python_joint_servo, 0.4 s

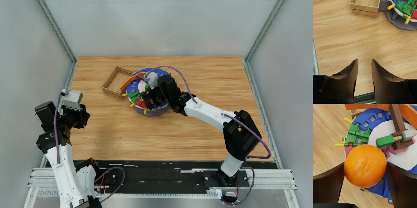R joints 43 98 72 -3 -8 -5, 351 54 161, 53 68 -51, 79 -61 0, 76. L joints 27 41 50 -48 33 25, 223 328 218, 82 -19 -54, -23 -97 -1, 26. Camera -142 -3 941, 50 2 -86, 2 -100 -2
right.servo_j([0.742, 1.715, 1.257, -0.054, -0.134, -0.080])
right.gripper.move(0.076)
left.servo_j([0.469, 0.714, 0.876, -0.842, 0.582, 0.437])
left.gripper.move(0.026)

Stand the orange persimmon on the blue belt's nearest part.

right.servo_j([0.743, 1.714, 1.246, -0.044, -0.135, -0.081])
right.gripper.move(0.063)
left.gripper.move(0.027)
